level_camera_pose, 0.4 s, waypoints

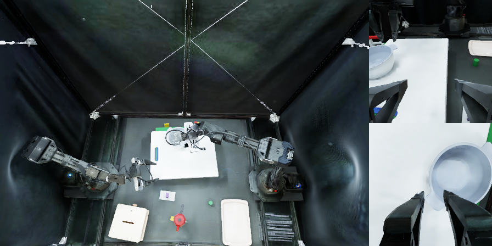R 21 1034 384, -37 93 2, -23 -11 97, 25. L -120 1031 235, 91 35 22, 20 9 -97, 66. Camera 1239, 2 90 44, 100 -2 0
R505758346463593502477489597025 L470758309591535522520509403066

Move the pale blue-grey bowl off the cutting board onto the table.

R501771345463593501477489597026 L470758309591535522521509403066
